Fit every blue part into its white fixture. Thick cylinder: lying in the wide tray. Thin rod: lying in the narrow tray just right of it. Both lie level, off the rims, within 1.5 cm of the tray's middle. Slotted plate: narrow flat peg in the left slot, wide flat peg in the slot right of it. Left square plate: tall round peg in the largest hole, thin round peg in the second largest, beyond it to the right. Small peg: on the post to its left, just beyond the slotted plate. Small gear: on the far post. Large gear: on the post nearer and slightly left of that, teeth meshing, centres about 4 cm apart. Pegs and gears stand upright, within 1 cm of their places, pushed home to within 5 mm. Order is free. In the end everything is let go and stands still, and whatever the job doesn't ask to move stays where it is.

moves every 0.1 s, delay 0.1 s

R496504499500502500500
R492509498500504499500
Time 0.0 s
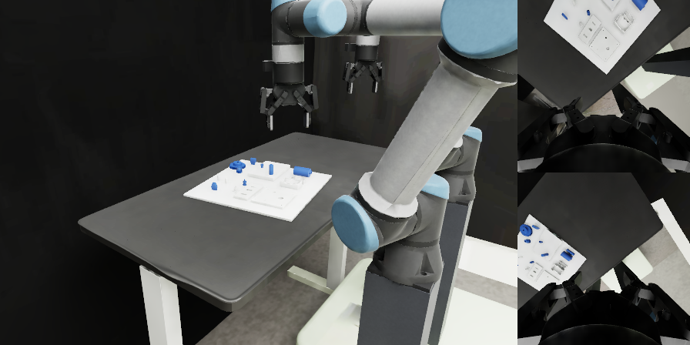C521 R591556587499600501598501521085 L518561482503600497598498521085

R488513496499506499500
R486516495499507499500
R486517495499508499500
R485518495499507499500
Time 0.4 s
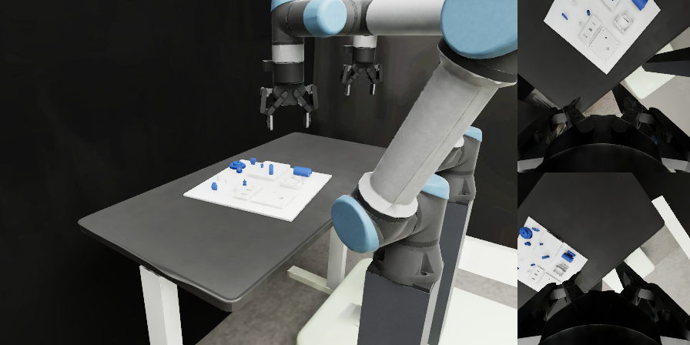C521 R589559586499600501599501516085 L518561482503600497598498521085

R485519495499507499500
R485520494499506499500
R484520494499506499500
R484520494499506500500
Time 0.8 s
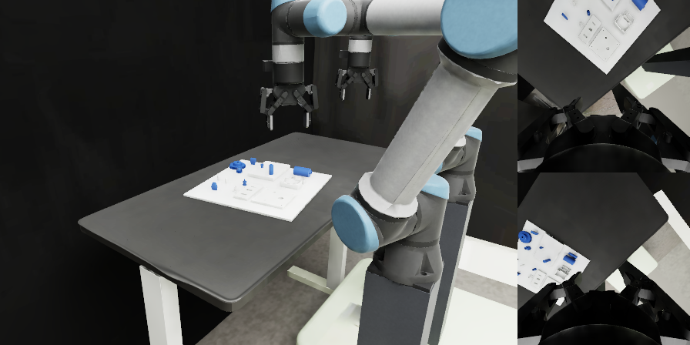C521 R584563585500600500600500510085 L518561482503600497598498521085

R484520494500505500500
R484520494500505500500
R487517495500504500500
R487518494500505499500
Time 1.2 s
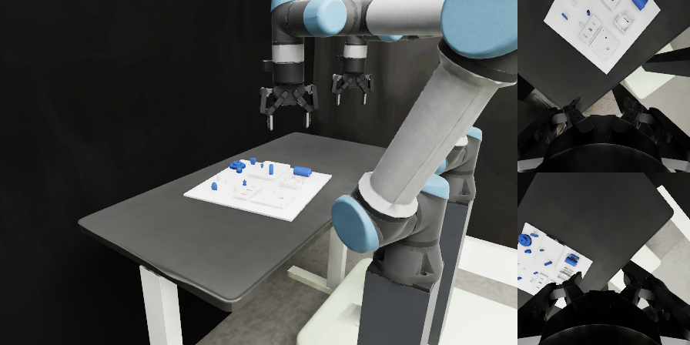C521 R581567584500600500600500506085 L518561482503600497598498521085

R487518494499505499500
R486519494499505499500
R485520494499505499500
R484520494500505500500
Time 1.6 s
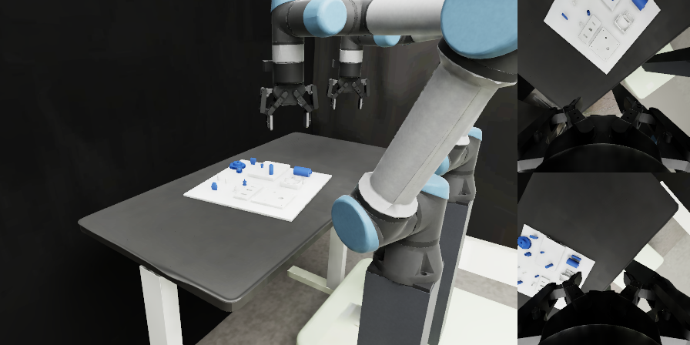C521 R577571583500600500600500501085 L518561482503600497598498521085

R484520494500505500500
R484520494500505500500
R486518494500505500500
R486518494499505499500
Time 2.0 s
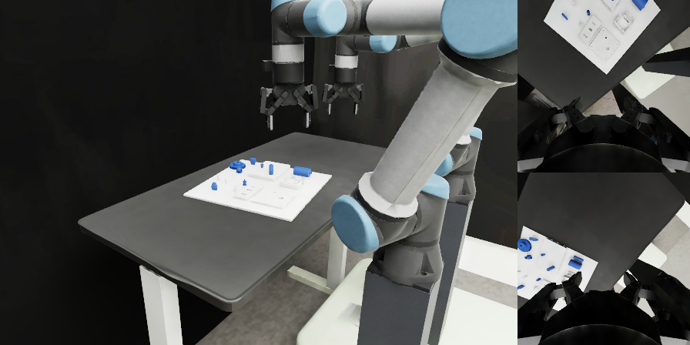C521 R574575582500600501600500498085 L518561482503600497598498521085

R486519494499505499500
R486520494499505499500
R485520494499505500500
R485520494500505500500
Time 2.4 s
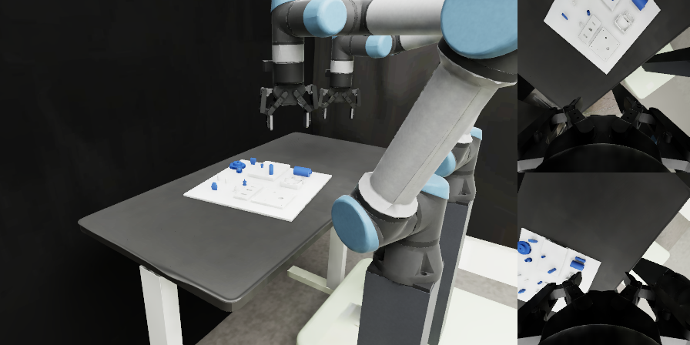C521 R570578581500600500600500494085 L518561482503600497598498521085

R485520494500505500500
R484521494500506500500
R486519494499505500500
R486519494499505499500
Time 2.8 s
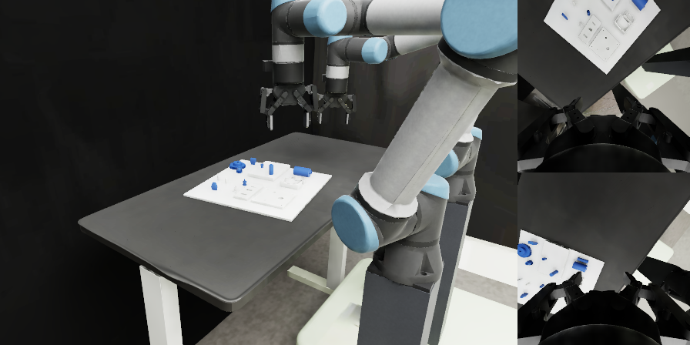C521 R566583580499600500599501489085 L518561482503600497598498521085

R486519494499505499500
R486519494499505499500
R485520494500505500500
R485520494500505500500
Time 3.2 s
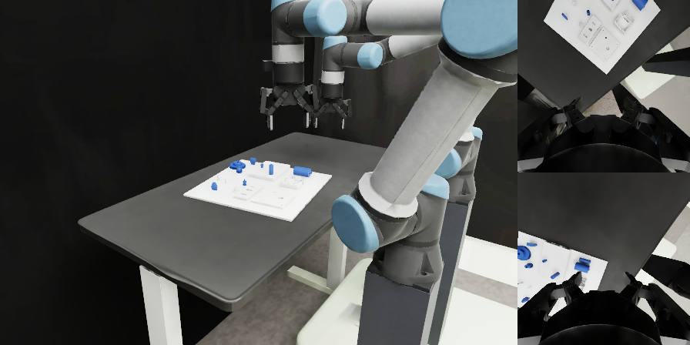C521 R562587579500600500599500484085 L518561482503600497598498521085

R485521493500505500500
R485521493500505499500
R487519494500505499500
R487519494500505499500
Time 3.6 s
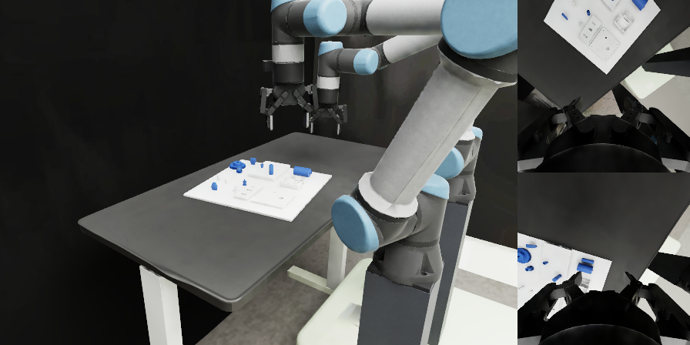C521 R558591578499600500598501481085 L518561482503600497598498521085

R487519494499505499500
R486519494499505500500
R486520494499505500500
R485520494500505500500
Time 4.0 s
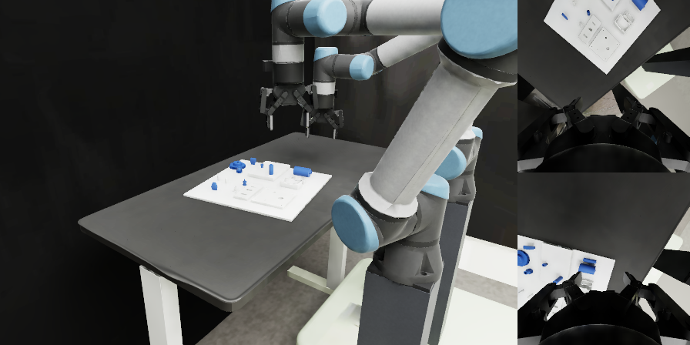C521 R555595577500600500597500477085 L518561482503600497598498521085

R485520494500505500500
R485520494500506500500
R486518495500505499500
R486518495500505499500
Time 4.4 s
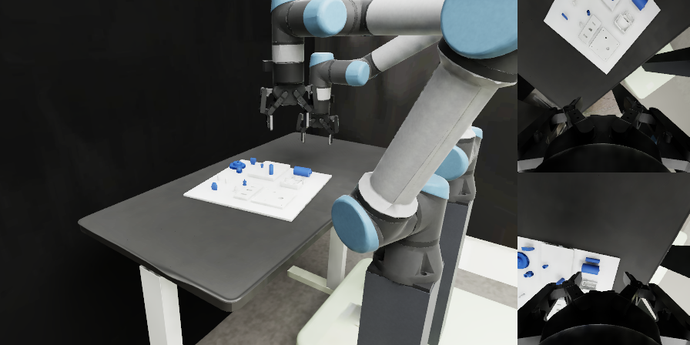C521 R551600576499600500596501472085 L518561482503600497598498521085

R486519495500505499500
R486519495500505500500
R486519495500505500500
R487518495500505500500
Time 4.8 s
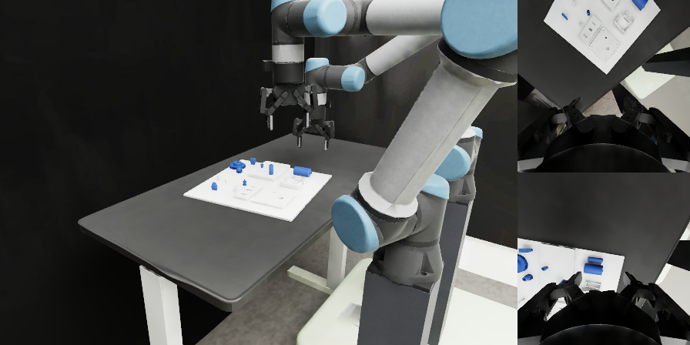C521 R548604575500600500595500468085 L518561482503600497598498521085

R488517495500505500500
R489516496500504500500
R490515496500504500500
R490513496500504500500
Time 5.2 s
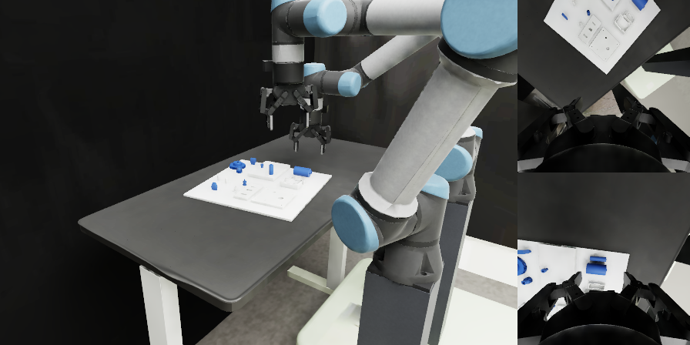C521 R545608574500600500593500464085 L518561482503600497598498521085

R492510497
R493510497500503499500
R495509498499503499500
R495509498499503499500
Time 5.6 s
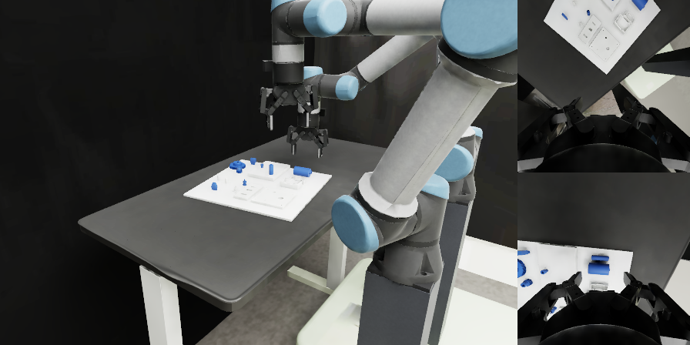C521 R543611573500600500592500462085 L518561482503600497598498521085

R496509498500503500500
R496509498
R496508498500503500500
R497508498
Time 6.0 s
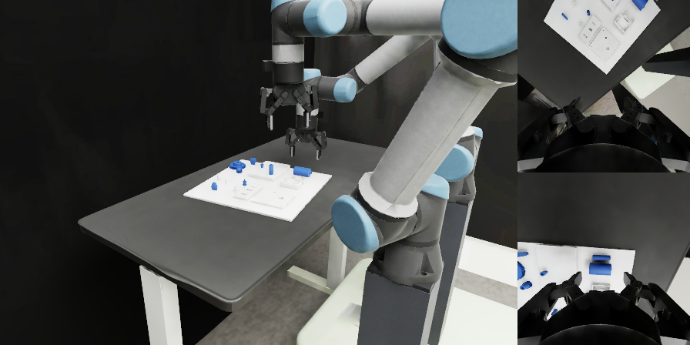C521 R541612573500600500591500460085 L518561482503600497598498521085

R498507497
R498507498499502499500
R498506498
R498506498500502500500
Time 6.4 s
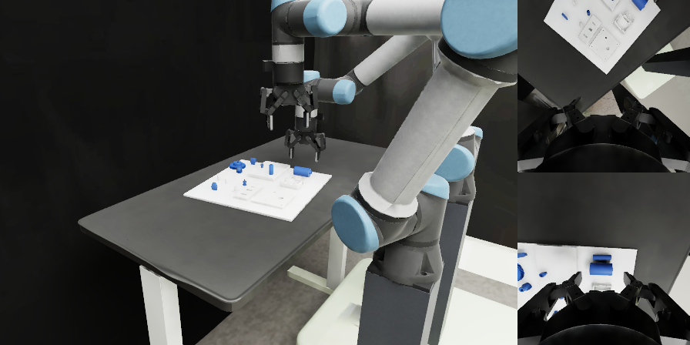C521 R541614573500600500591500458085 L518561482503600497598498521085

R498505498
R498505498500502500500
R499505498
R499506498
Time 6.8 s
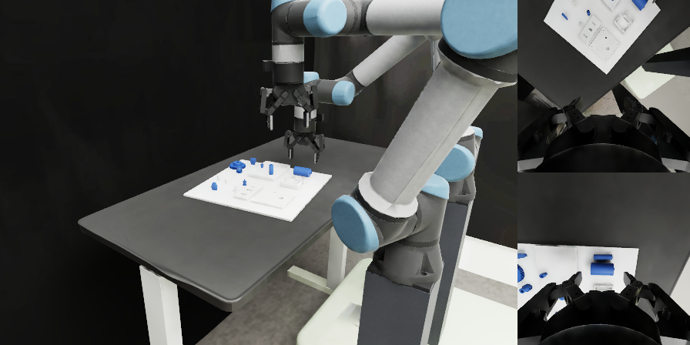C521 R540614573500600500590500457085 L518561482503600497598498521085

R499506498500502499500
R499505498
R499505498
R498505498500502500500
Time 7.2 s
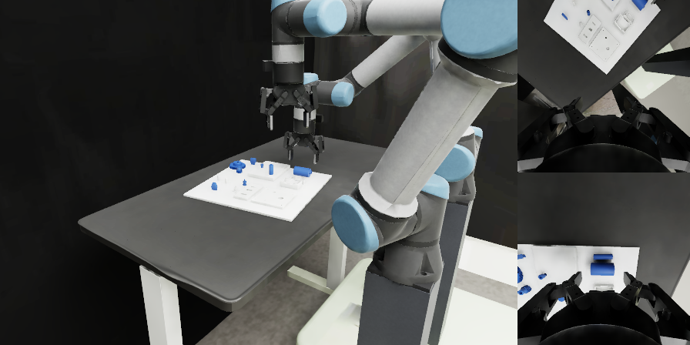C521 R540615573500600500590500455085 L518561482503600497598498521085

R499504498
R499504499
R500503499
R501503498
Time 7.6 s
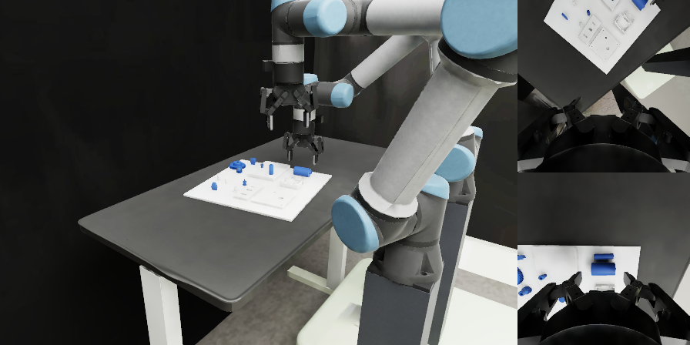C521 R539616573500600500589501454085 L518561482503600497598498521085

R501502498
R501502498
R501502498
R501502498
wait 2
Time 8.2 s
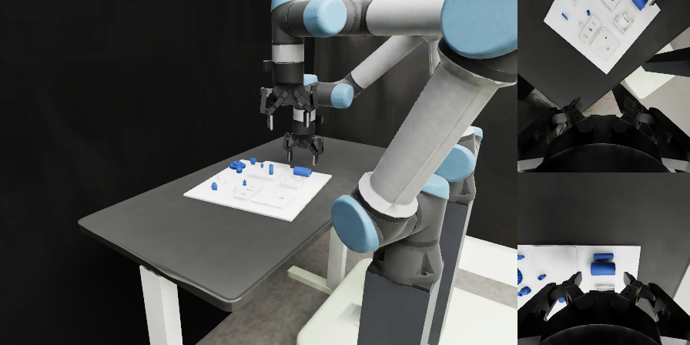C521 R539617572500600500589500454085 L518561482503600497598498521085

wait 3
R500502501
R500504501
R500505501
R500506502
R500506502500499500500
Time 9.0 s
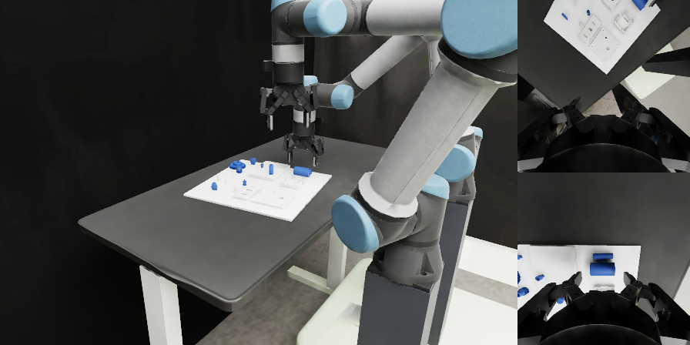C521 R539618572500600500589500454085 L518561482503600497598498521085

R500506502
R500506502
R501505502
R501504502
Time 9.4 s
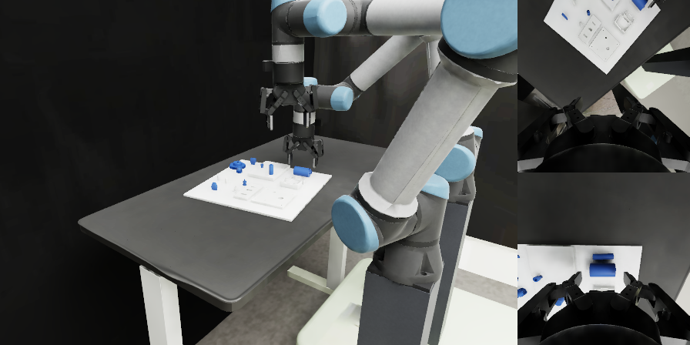C521 R539619572500600500589500455085 L518561482503600497598498521085

R501504502
R501504502
R500504502
R500504502
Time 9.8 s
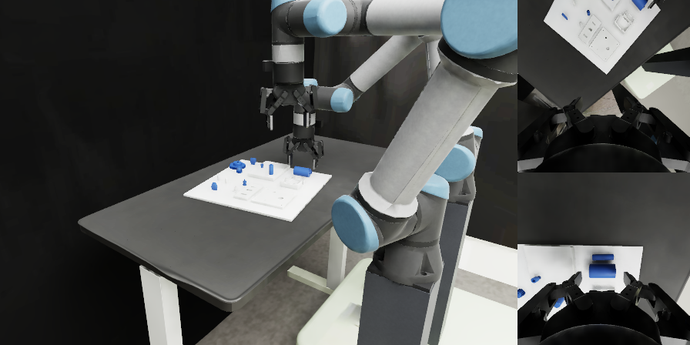C521 R539620572500600500589500455085 L518561482503600497598498521085

R500504501
R500504501
R500504501
R500504501
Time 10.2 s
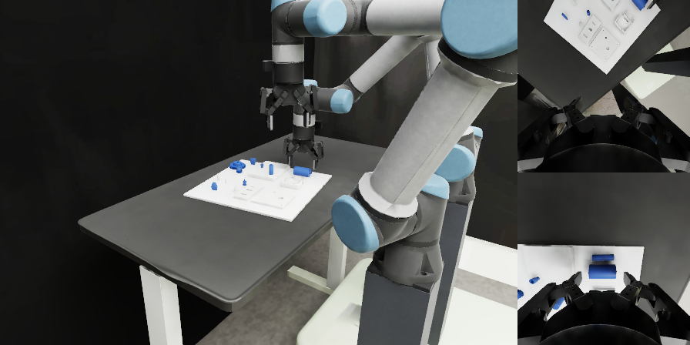C521 R539621572500600500589500455085 L518561482503600497598498521085

R500504501
R500503501
R500502501
hold
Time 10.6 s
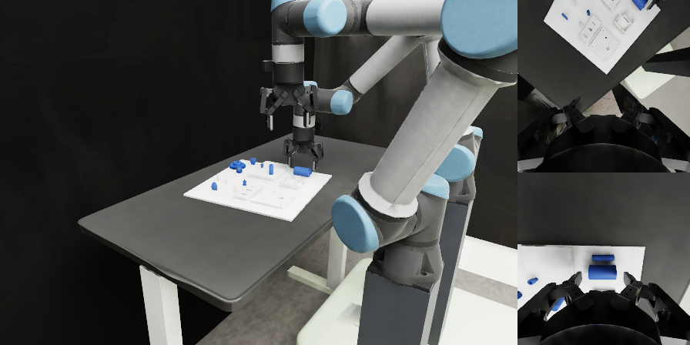C521 R539622572500600500589500455085 L518561482503600497598498521085

hold
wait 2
R501500501500500500460
R501500501500500500460
R501500501500500500460
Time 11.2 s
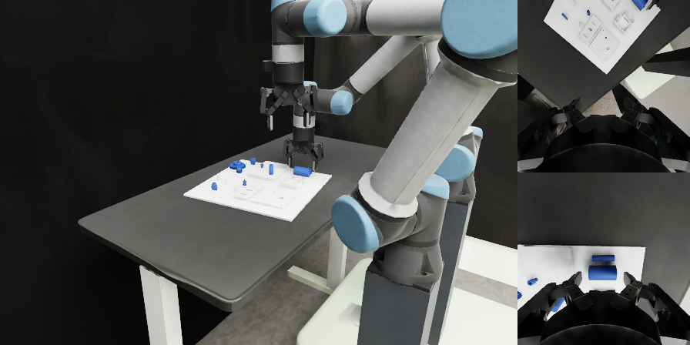C521 R539622572500600500589500455085 L518561482503600497598498521085

hold
R500499500500500500460
R500499500500500500460
R500500500500500500460
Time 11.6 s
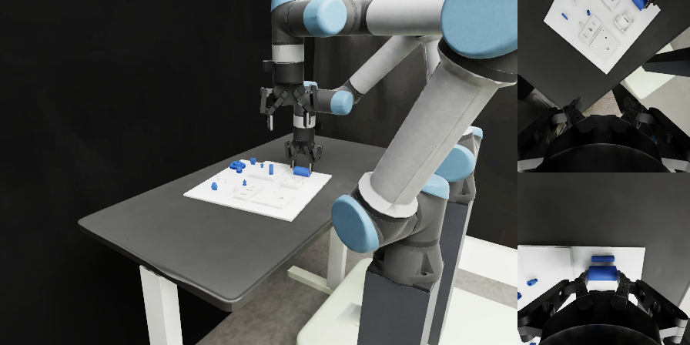C521 R540622573500600500589500455054 L518561482503600497598498521085

R500500500500500500460
R500500500500500500460
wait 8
R498494498
R497489495
R496483493
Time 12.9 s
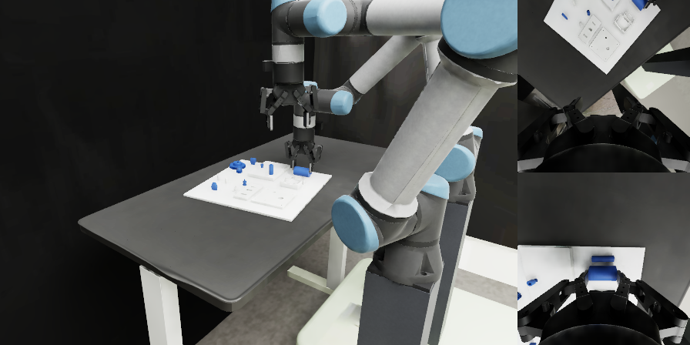C521 R540622572500600500589500455054 L518561482503600497598498521085

R495480492
R493482488
R491485485
R490487482
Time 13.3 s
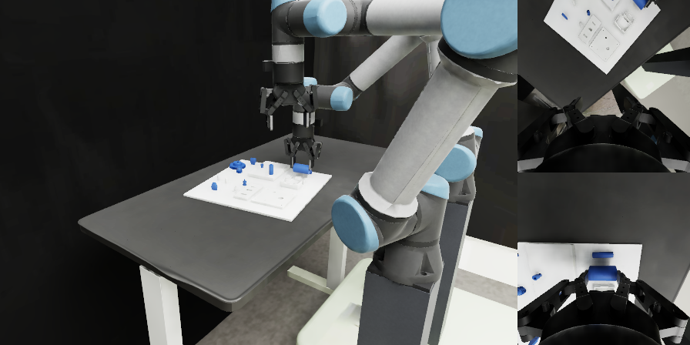C521 R539618571500600500589500455054 L518561482503600497598498521085

R489489480
R488490479
R488490479
R489492482
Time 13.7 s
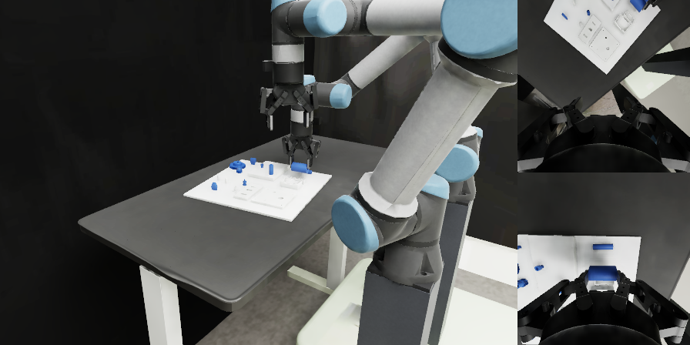C521 R536616566500600500589500455054 L518561482503600497598498521085

R489493482
R489495481
R489496481
R489498481
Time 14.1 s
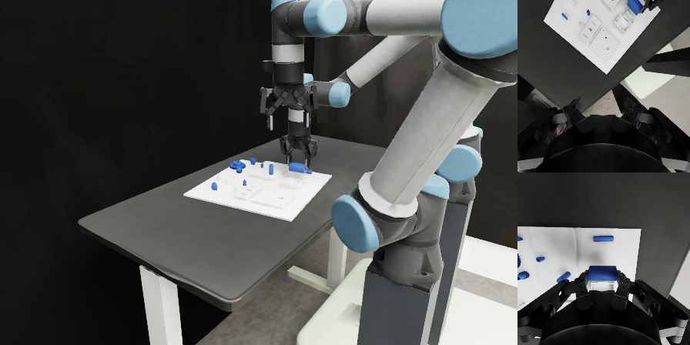C521 R534614562500600500589500455054 L518561482503600497598498521085

R490499482
R491500483
R492500484
R492500486
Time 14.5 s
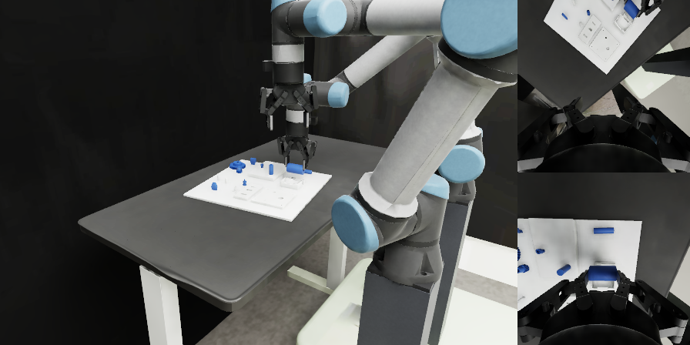C521 R532614558500600500589500455054 L518561482503600497598498521085

R493500487
R494500490500501500490
R495501491
R495502491
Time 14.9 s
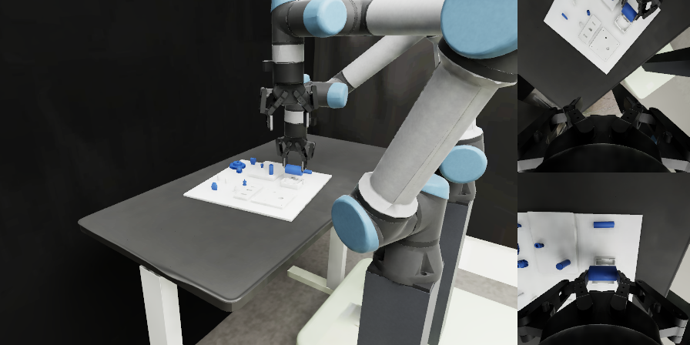C521 R530614555500600500589500454054 L518561482503600497598498521085

R495503492
R495503492
R495503493
R496503493
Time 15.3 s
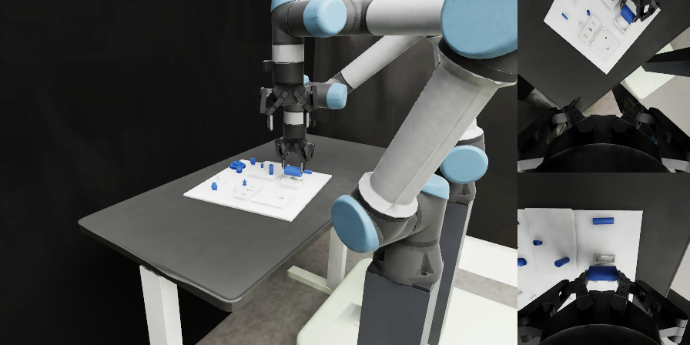C521 R530614553500600500589500454054 L518561482503600497598498521085

R496502494
R496502494
R496502495
R496502495
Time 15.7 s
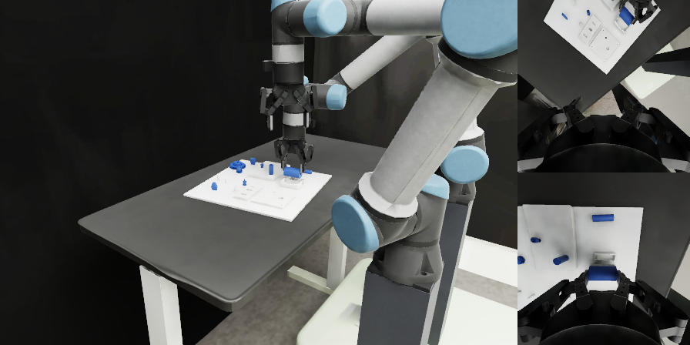C521 R529615552500600500589500454054 L518561482503600497598498521085

R496502495
R496502496
R496501496
R496501496
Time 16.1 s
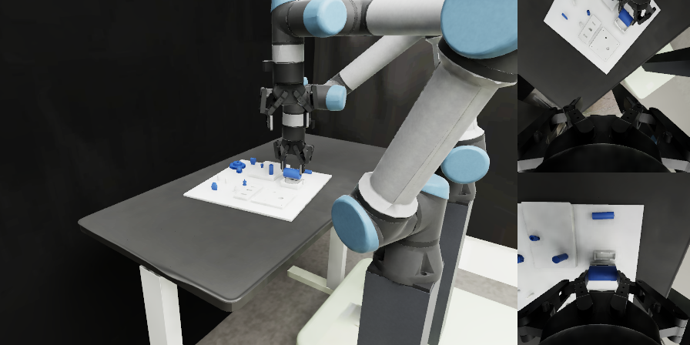C521 R529615551500600500589500454054 L518561482503600497598498521085

R496501496
R496502495
R496502495
R497502495
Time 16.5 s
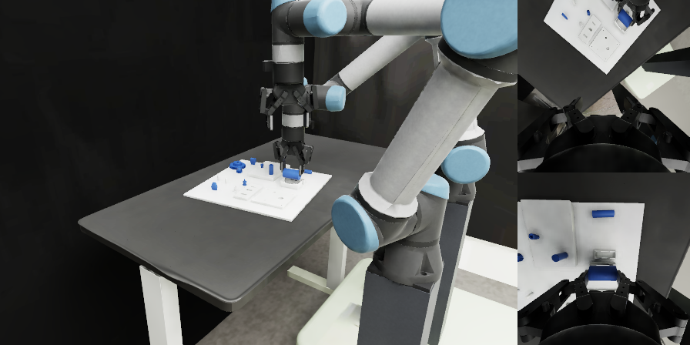C521 R528616550500600500589500454054 L518561482503600497598498521085

R497501496
R497501497
R498500498
R498500499
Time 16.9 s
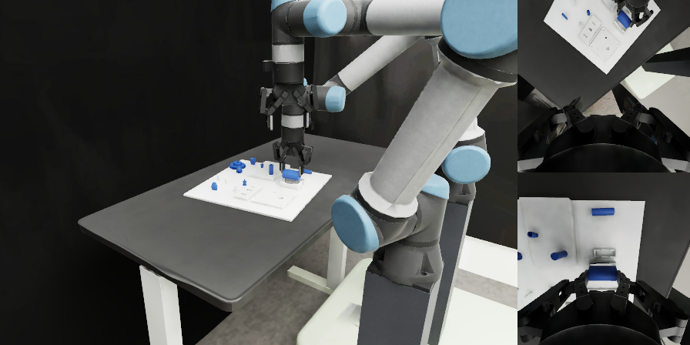C521 R527616550500600500589500454054 L518561482503600497598498521085

R498500499
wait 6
R501501500
R501503499
R501503499
R501504499
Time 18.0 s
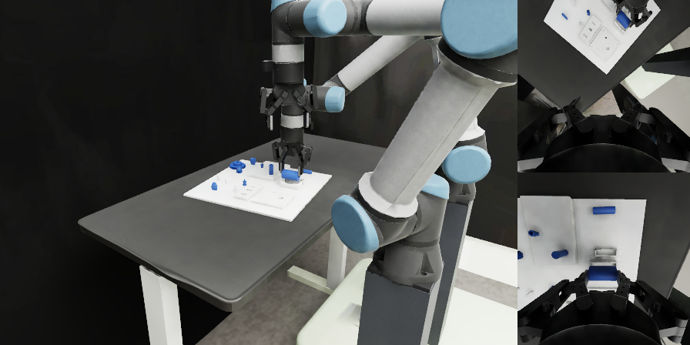C521 R527616549500600500589500454054 L518561482503600497598498521085

R501505499
R501505499
R501506499
R502506499
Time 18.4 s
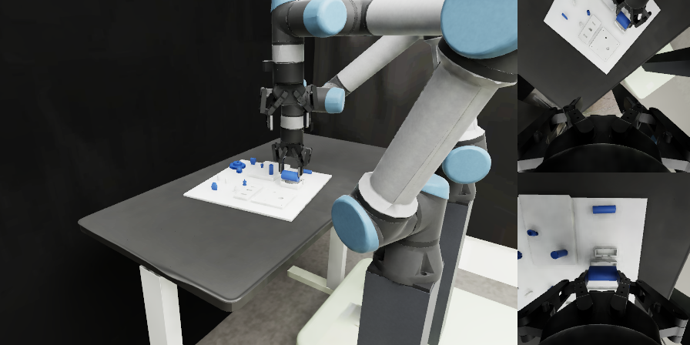C521 R527617549500600500589500454054 L518561482503600497598498521085

R502507500
R502506500
R502505500
R502505500
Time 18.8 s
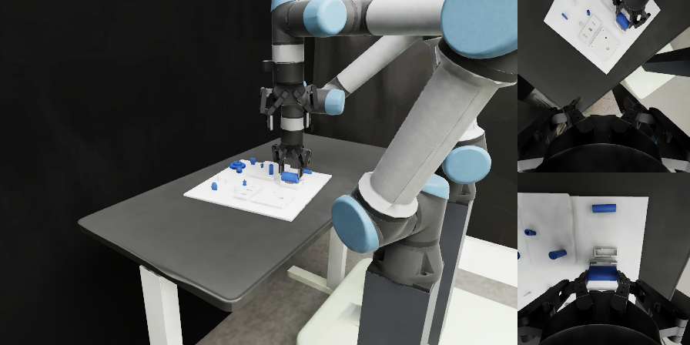C521 R527618549500600500589500454054 L518561482503600497598498521085

R501505500
R501505500
R501505500
R501504500
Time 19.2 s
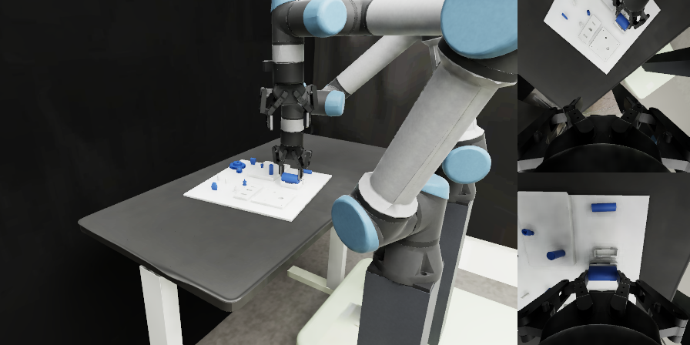C521 R527619549500600500589500454054 L518561482503600497598498521085

R501504500
R501504500
R501504500
R501504500
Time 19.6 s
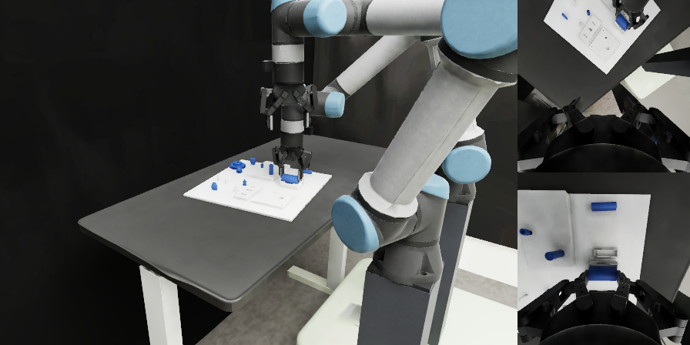C521 R527620549500600500589500454054 L518561482503600497598498521085

R501504500
R501504500
R501503500
R501502500
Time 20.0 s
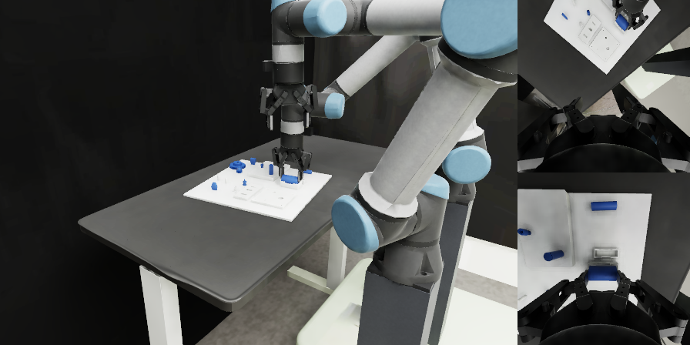C521 R527621549500600500589500454054 L518561482503600497598498521085

hold
hold
hold
R501501500499500499517
R500500500500500499517
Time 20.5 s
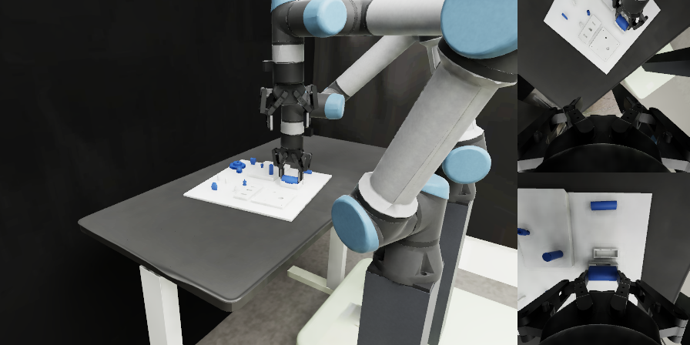C521 R527621549500600500589500454054 L518561482503600497598498521085

R500500500500500499517
R500500500500500500517
R499499500500500500517
hold
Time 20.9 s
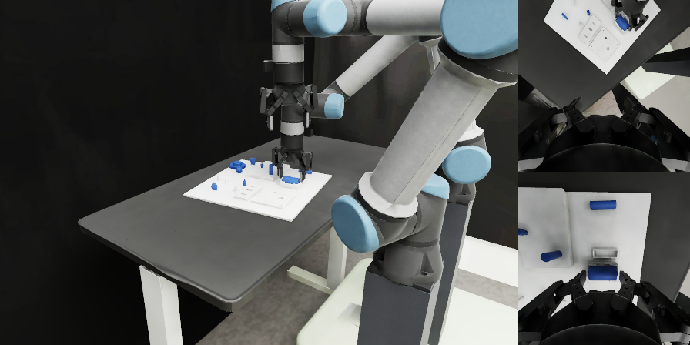C521 R527622549501600500589499454070 L518561482503600497598498521085

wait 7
R501495502
R502489504
R503484506
R503482507
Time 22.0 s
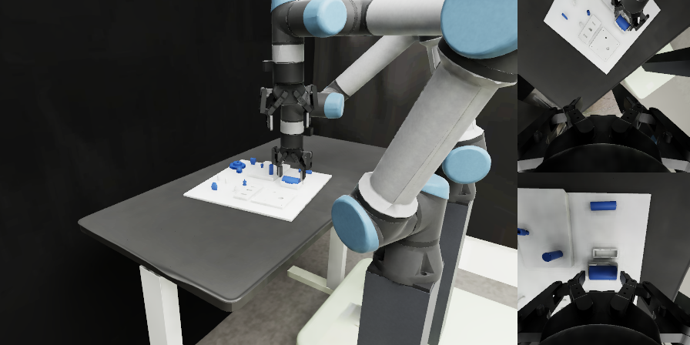C521 R527621549501600500589499454071 L518561482503600497598498521085

R505485511
R507489515
R509492519
R511495521500499500500
